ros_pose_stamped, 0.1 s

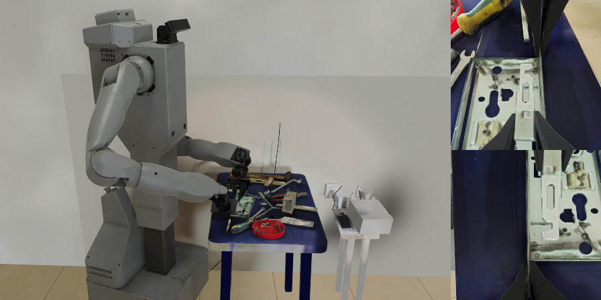R 435 -165 19, -8 64 -76, 99 13 0, 3. L 441 -63 41, 10 -76 -64, -99 -13 -1, 17. Camera 984 -1643 882, -33 88 -34, 94 35 0
right_pose: {position: {x: 0.4352, y: -0.1646, z: 0.0189}, orientation: {x: -0.617, y: -0.707, z: -0.229, w: 0.258}}
right_gripper: {position: 0.0033}
left_pose: {position: {x: 0.4412, y: -0.0634, z: 0.0413}, orientation: {x: 0.678, y: -0.598, z: 0.322, w: 0.280}}
left_gripper: {position: 0.0173}

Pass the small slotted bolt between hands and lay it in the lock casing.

right_pose: {position: {x: 0.4352, y: -0.1665, z: 0.0180}, orientation: {x: -0.619, y: -0.708, z: -0.226, w: 0.255}}
right_gripper: {position: 0.0000}
left_pose: {position: {x: 0.4414, y: -0.0629, z: 0.0260}, orientation: {x: 0.683, y: -0.594, z: 0.320, w: 0.279}}
left_gripper: {position: 0.0000}
